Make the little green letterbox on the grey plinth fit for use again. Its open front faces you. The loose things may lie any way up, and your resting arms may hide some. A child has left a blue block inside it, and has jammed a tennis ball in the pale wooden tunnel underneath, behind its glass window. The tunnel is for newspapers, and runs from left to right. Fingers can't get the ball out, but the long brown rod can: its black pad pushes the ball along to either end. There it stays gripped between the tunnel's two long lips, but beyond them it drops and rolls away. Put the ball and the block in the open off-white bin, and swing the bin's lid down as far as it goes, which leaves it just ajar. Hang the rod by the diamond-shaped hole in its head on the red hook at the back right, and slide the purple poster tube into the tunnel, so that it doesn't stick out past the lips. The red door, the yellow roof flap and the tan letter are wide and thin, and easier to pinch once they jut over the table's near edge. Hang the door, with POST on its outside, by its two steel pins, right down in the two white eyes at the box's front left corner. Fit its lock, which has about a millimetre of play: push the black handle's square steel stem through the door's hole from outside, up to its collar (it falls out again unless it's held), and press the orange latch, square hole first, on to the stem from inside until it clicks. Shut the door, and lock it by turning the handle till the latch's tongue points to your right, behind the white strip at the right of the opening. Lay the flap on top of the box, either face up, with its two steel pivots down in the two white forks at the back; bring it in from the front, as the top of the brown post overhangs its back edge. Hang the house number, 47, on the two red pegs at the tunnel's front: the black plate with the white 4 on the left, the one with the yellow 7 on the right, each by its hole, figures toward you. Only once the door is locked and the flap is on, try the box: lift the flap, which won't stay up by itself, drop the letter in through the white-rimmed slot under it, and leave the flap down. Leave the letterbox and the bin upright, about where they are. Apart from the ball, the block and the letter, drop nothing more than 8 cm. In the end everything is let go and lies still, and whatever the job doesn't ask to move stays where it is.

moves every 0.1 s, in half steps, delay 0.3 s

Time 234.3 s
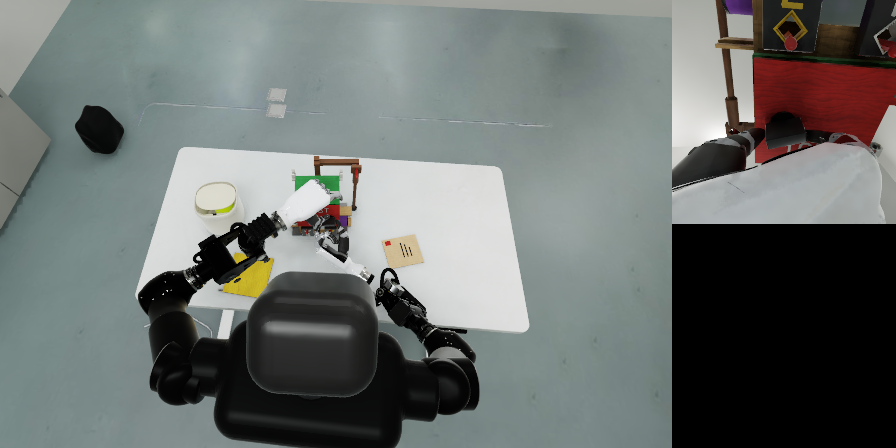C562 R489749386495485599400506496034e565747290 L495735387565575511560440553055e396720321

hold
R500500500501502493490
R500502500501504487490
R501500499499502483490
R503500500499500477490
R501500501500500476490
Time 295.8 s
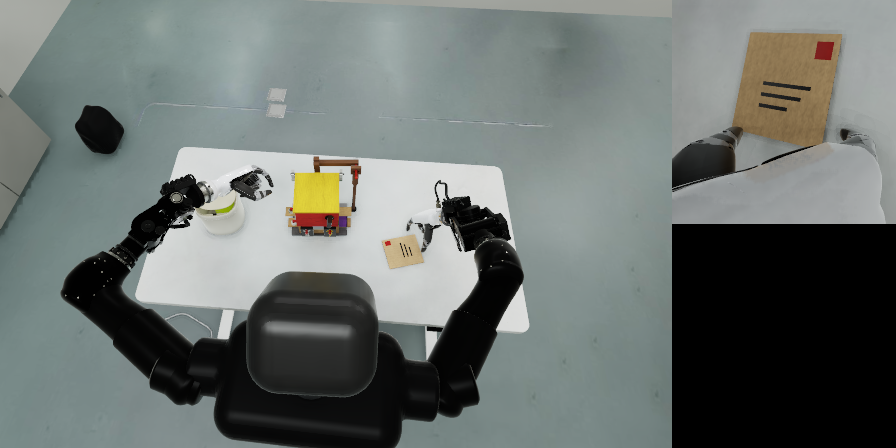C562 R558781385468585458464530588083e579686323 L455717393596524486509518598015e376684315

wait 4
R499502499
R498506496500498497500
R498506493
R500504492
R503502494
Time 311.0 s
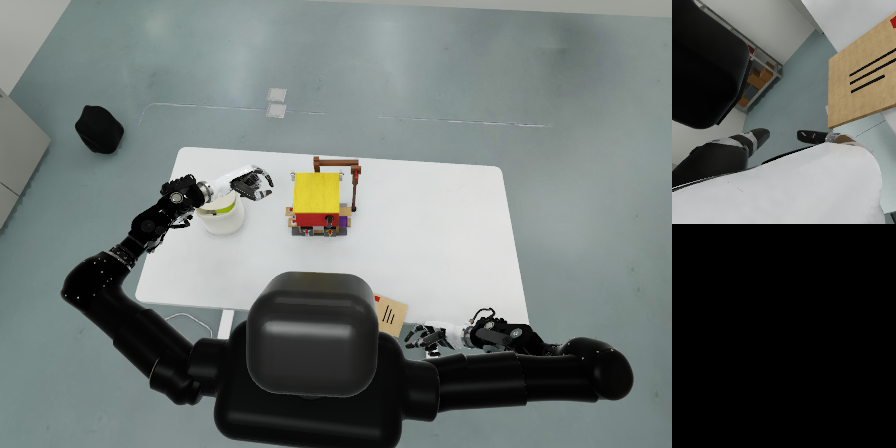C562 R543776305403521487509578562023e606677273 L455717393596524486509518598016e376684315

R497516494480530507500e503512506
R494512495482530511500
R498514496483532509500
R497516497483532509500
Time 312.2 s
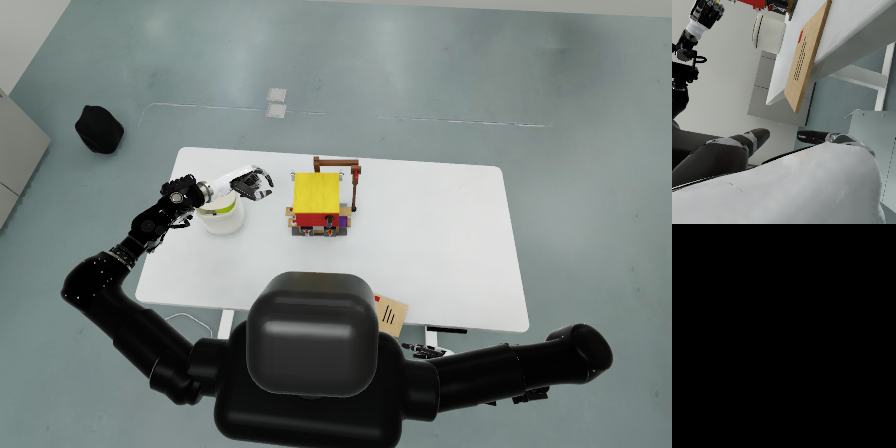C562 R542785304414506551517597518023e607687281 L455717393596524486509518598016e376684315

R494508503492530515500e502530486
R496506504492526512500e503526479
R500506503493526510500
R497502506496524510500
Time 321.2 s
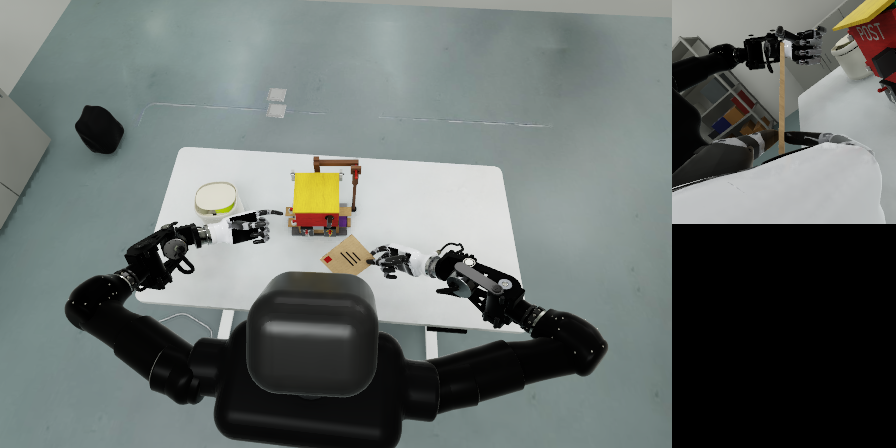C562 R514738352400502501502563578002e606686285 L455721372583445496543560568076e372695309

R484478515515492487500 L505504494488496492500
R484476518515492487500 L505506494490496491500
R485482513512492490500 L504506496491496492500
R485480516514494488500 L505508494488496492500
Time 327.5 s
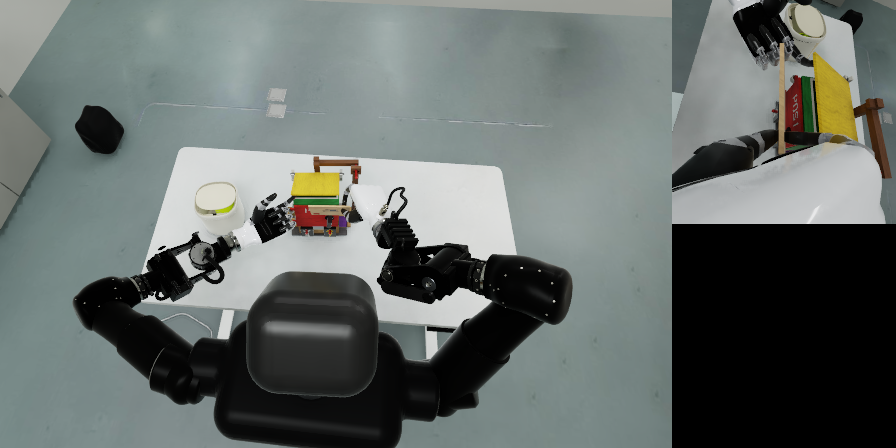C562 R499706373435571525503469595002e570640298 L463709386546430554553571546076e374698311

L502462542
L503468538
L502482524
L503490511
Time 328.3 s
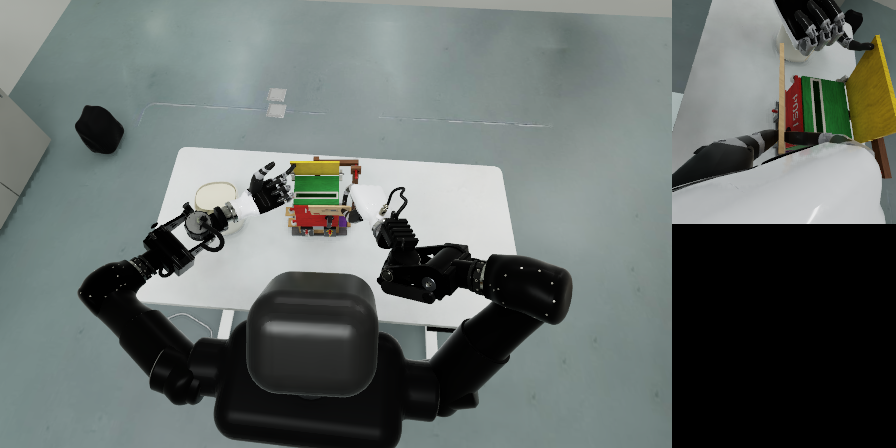C562 R499706373435571525503469595002e570640298 L463696399547430553553571547076e377694316

L502496507
L502498504
hold
hold
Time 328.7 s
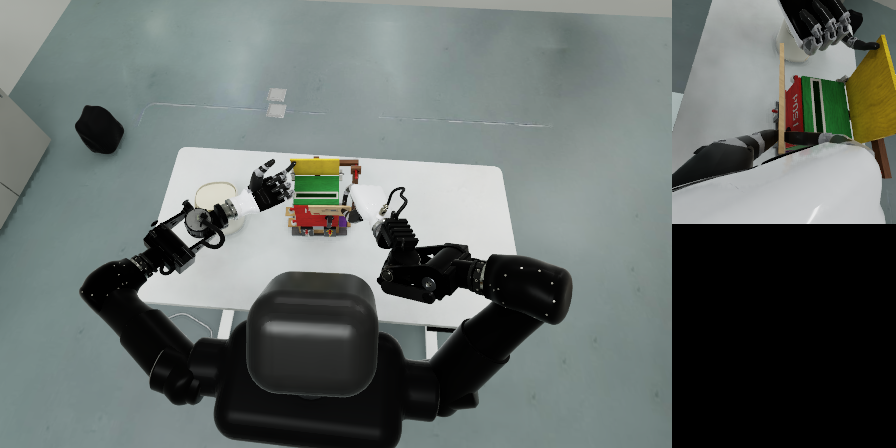C562 R499706373435571525503469595002e570640298 L464695400547430553553571547076e378694317

hold
R487502523
R472506548
R467506554499500499500
R472508545
R478504536499498499500e461498516
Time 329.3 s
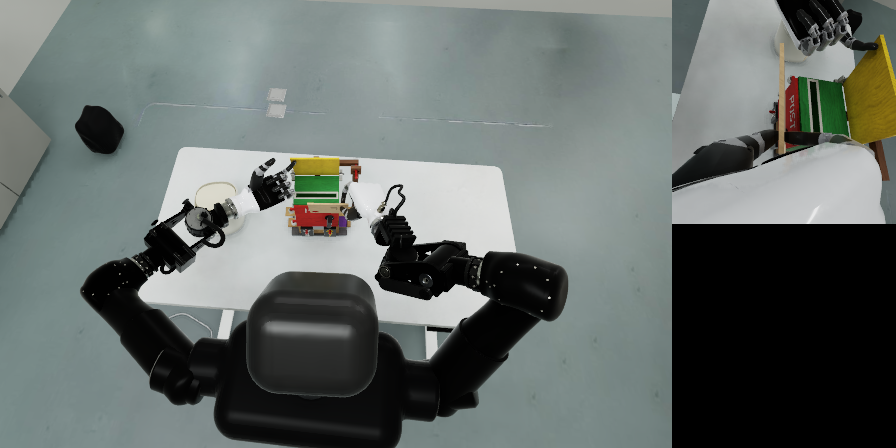C562 R498706377434571525503469595002e568641300 L464695400547430553553571547076e378694317

R483504528e465494509
R486500525
R487500520
R491502516497500500500
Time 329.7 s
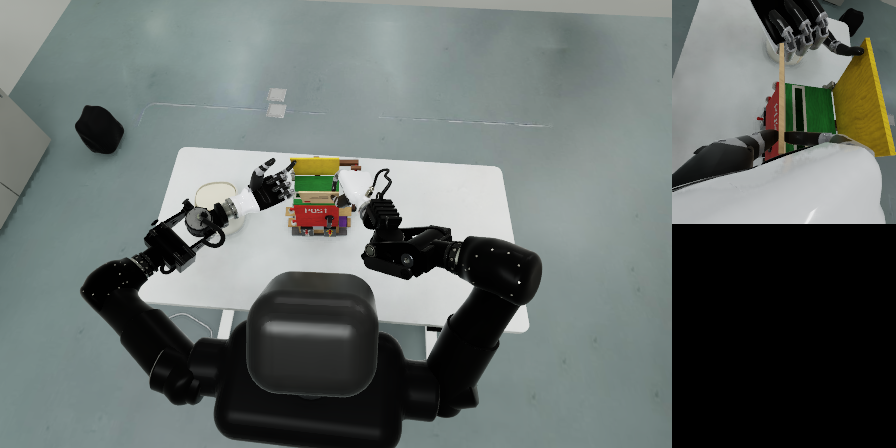C562 R493708385435572524503471596002e561642306 L464695400547430553553571547076e378694317

R492500512
R495502512
R493506510e480498504
R495508512e479498502
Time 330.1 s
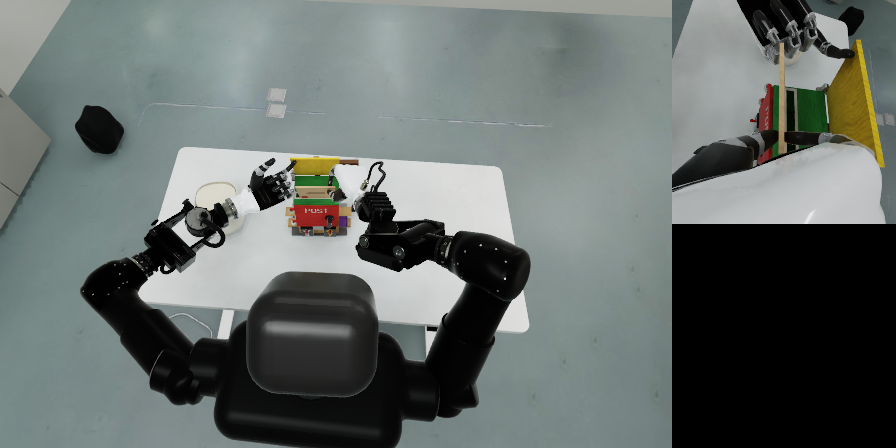C562 R491708389435573523503472596002e558642308 L464695400547430553553571547076e378694317

R496502510
R497500506
hold
hold
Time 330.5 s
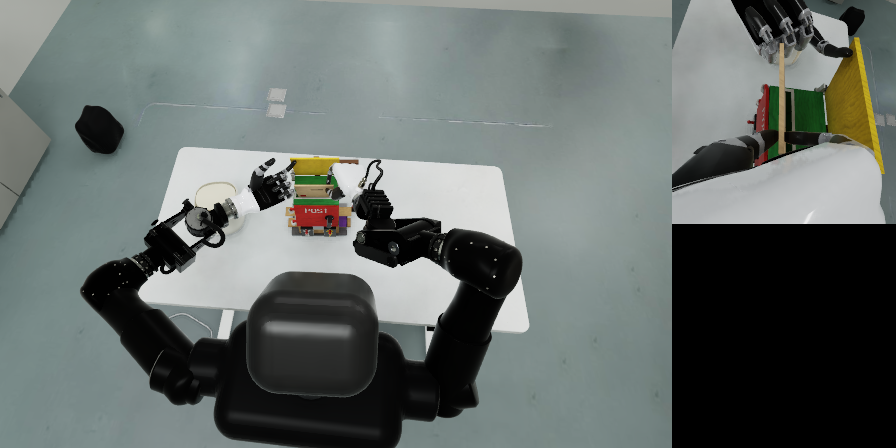C562 R490709391435572523502472596002e555642309 L464695400547430553553571547076e378694317

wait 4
R500504503
R500508506500500503500
R502510507
R502512507
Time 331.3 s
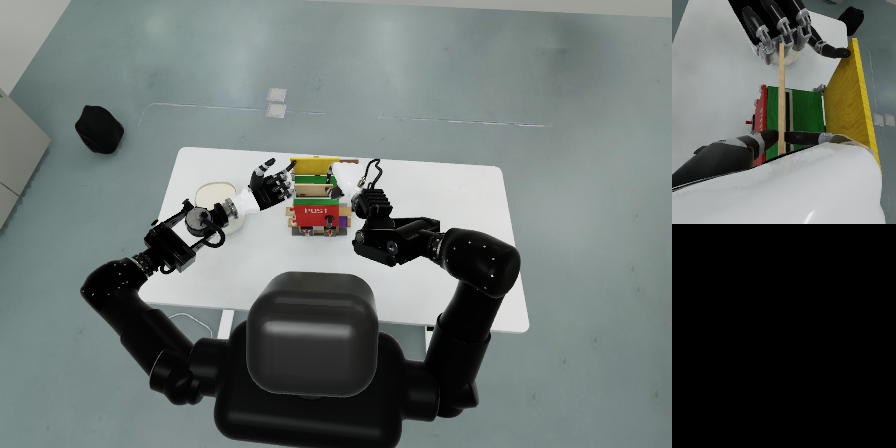C562 R489710392435572523502472596002e554642309 L464695400547430553553571547076e378694317

R500514506
R500512503
R500512503
R500514506
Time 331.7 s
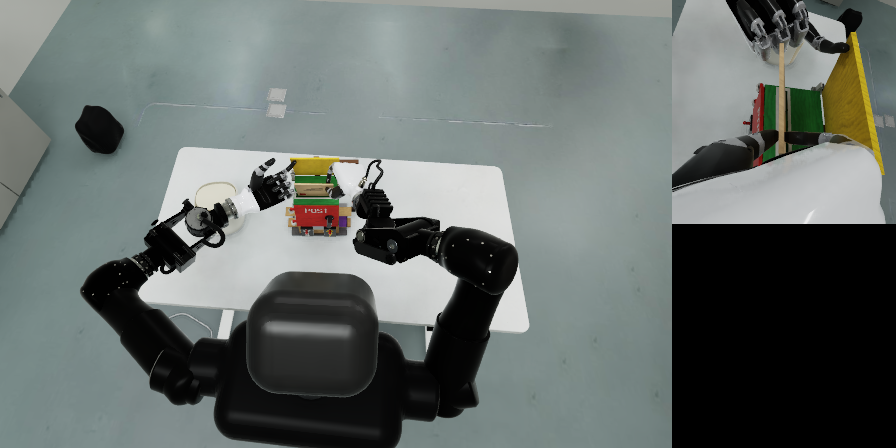C562 R489712393434571523503472596002e554644311 L464695400547430553553571547076e378694317

R500514503
R500512503
R500512503
R502512504
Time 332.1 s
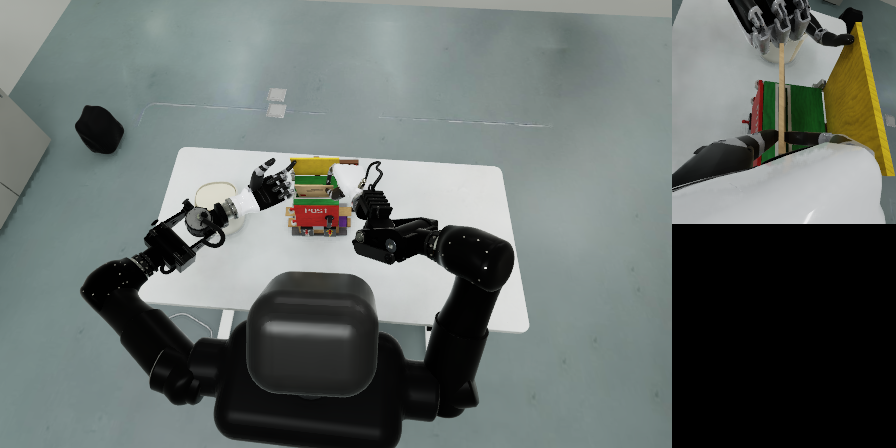C562 R489714394434571523503472596002e554645312 L464695400547430553553571547076e378694317

R502512504
R500514506
R499512504e508514512
R500512503e509514511
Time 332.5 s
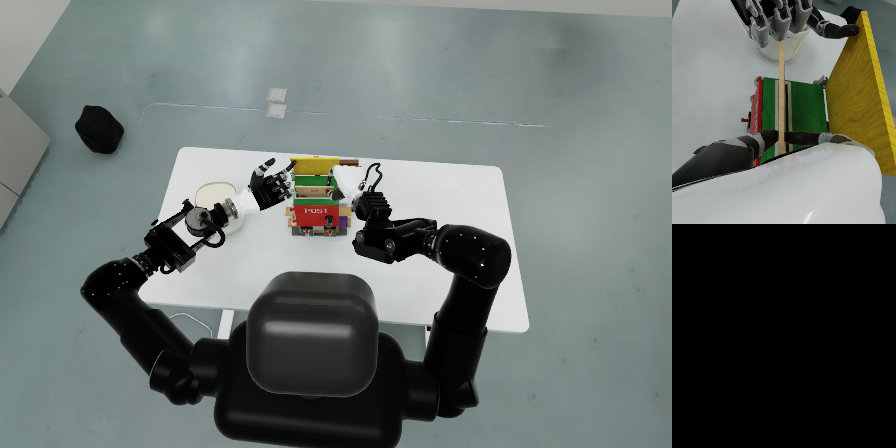C562 R490716395434572523503472596002e554646314 L464695400547430553553571547076e378694317

R502512504
R503512506
R502512504
R500514503
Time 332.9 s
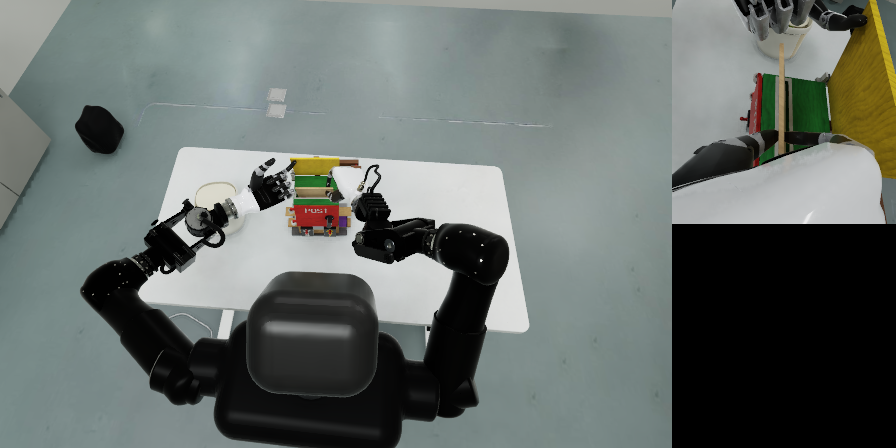C562 R489719395434572523503472596002e554649316 L464695400547430553553571547076e378694317

R500512503
R500512503
R500512506
R499512504e508514510
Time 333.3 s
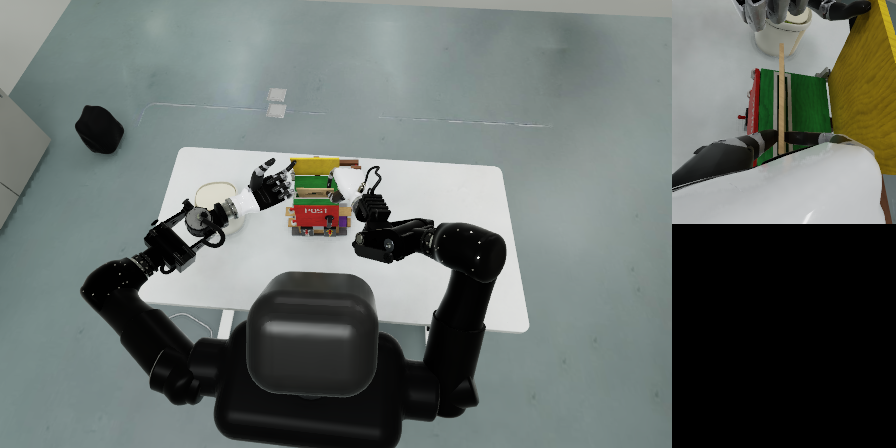C562 R490722396434572523503472596002e554650317 L464695400547430553553571547076e378694317

R500514503e509516511
R502514504
R503510506
R500504503
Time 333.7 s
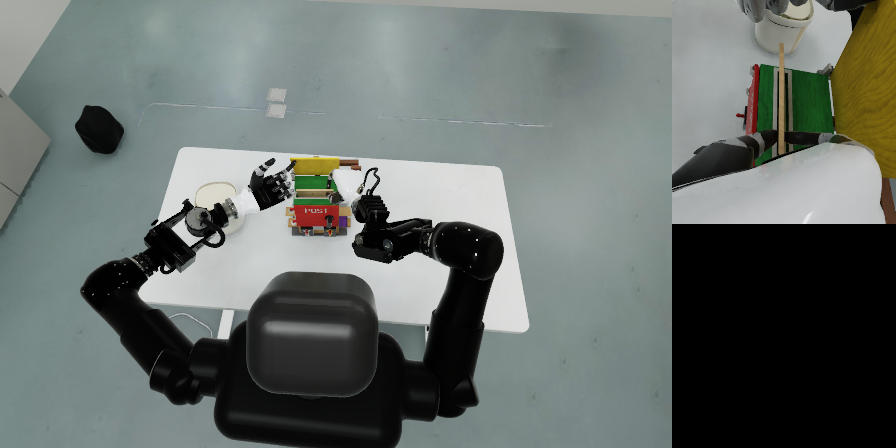C562 R489724397434572523502472596002e554652319 L464695400547430553553571547076e378694317

hold
hold
hold
R500500500500498500520
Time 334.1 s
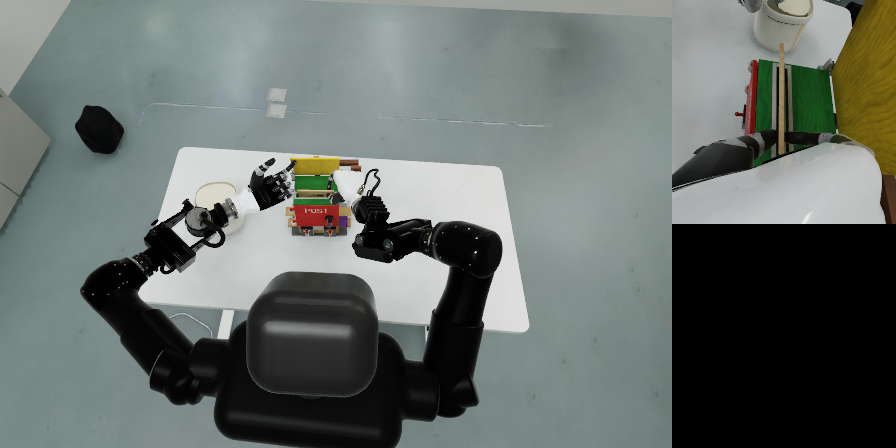C562 R490726398434572523503472596002e554654320 L464695400547430553553571547076e378694317

R500500500500498500520
R503500500500500500511
hold
hold
hold
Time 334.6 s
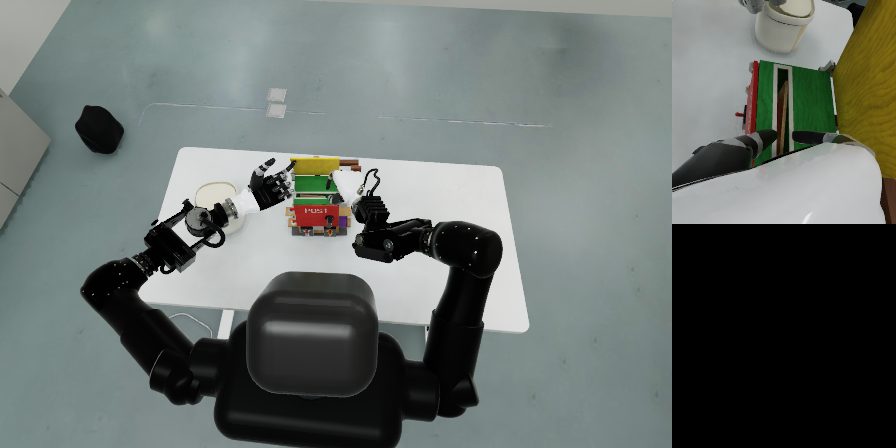C562 R489726398434572522502472596014e554654320 L464695400547430553553571547076e378694317

hold
hold
hold
hold
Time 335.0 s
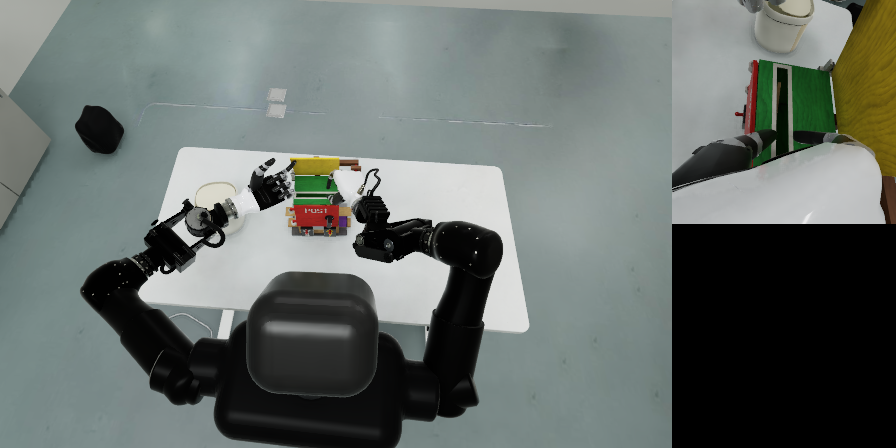C562 R490726398434572523502472596015e555653320 L464695400547430553553571547076e378694317

hold
R514484497
R529468492
R531466493499502504500
R525478493496502510500
R520486493496500510500
R513490495496500507500
R510498501495502512500
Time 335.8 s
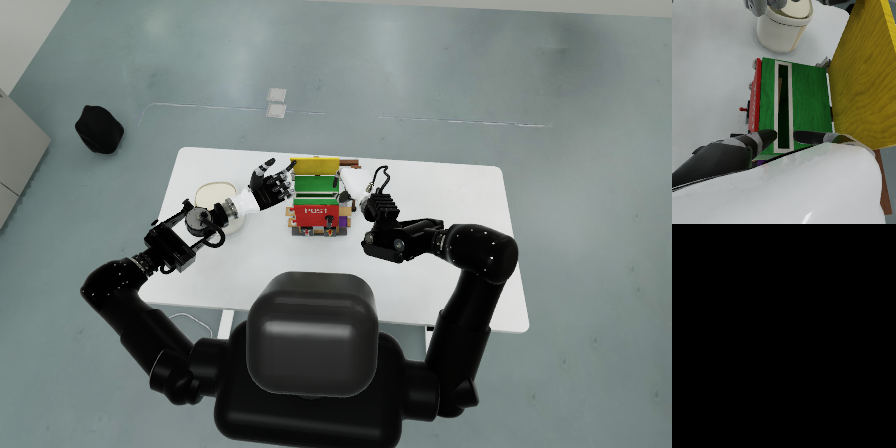C562 R495721396433571522503473596015e560651317 L464695400547430553553571547076e378694317

R510502504492502517500e540526504
R513504504492502517500e540528504
R514502505494502516500
R510502504493502513500
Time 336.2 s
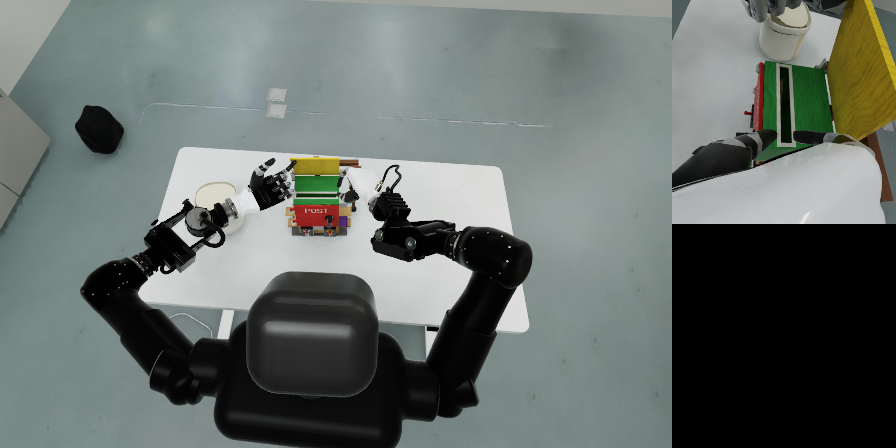C562 R497720395428566519505477597015e565652315 L464695400547430553553571547077e378694317

R510502504496502510500
R504500504497500506500
hold
hold
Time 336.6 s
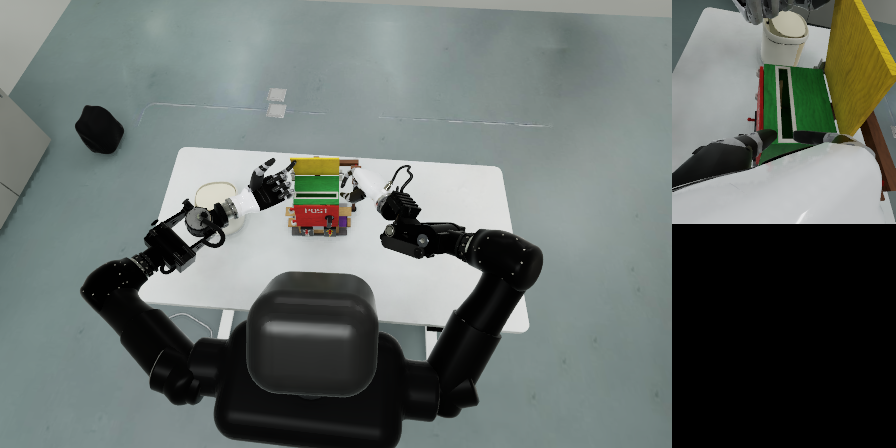C562 R499721396422560517508482598015e571656315 L464695400547430553553571547077e378694317

hold
L500504489
L500510479
L499514475
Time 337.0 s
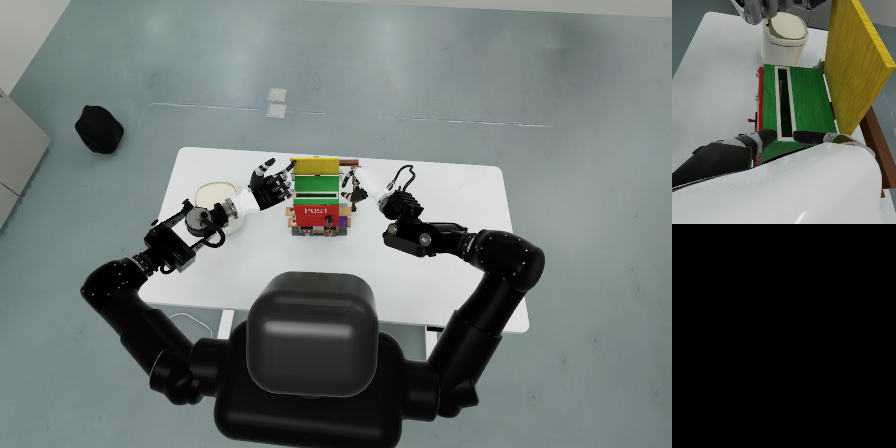C562 R500721396421559516508483598015e572657315 L464695400547430553553571547077e378694317

L497516473
L496512480
L498516482
L498518479
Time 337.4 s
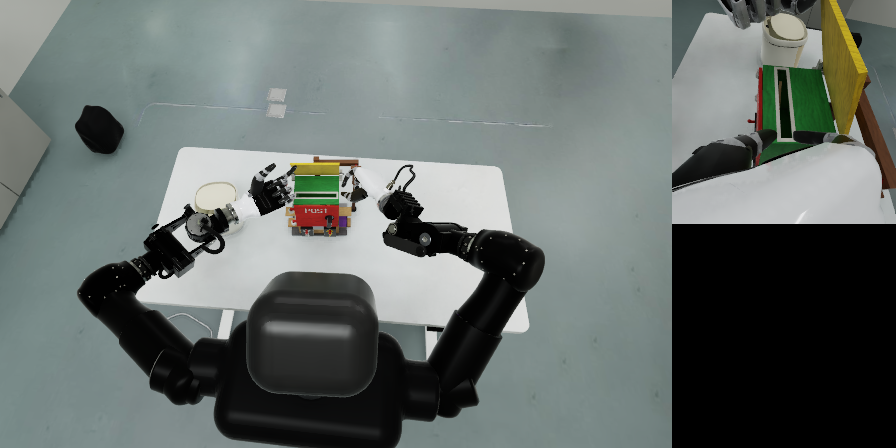C562 R500721396420558516508483598015e572657315 L464696397547429553553570547077e377695315

L498522476
L498522476
L499520477
L499522480
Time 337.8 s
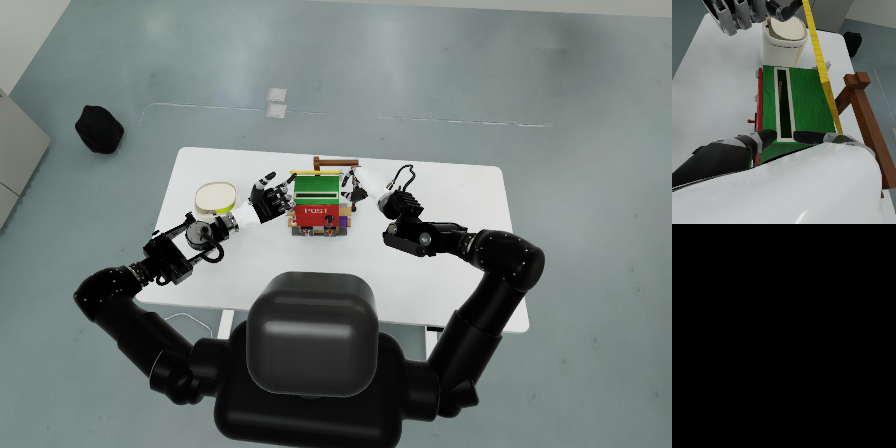C562 R500721396420558516508483598015e572657315 L464699393547429553553570547077e375695313

L498524482
L498526482
L498526482
L498524482
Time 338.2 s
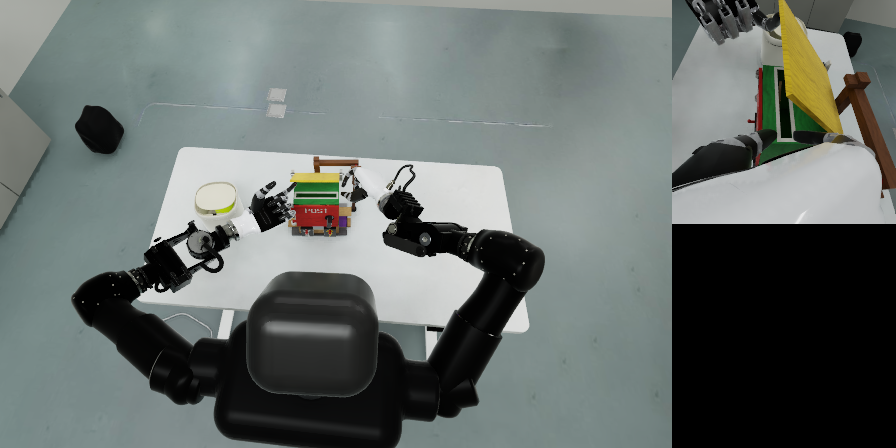C562 R500721396420558516508483598015e572657315 L464703389547429553553571547077e374696312

L501526484
L499528486
L501530487
L500530489
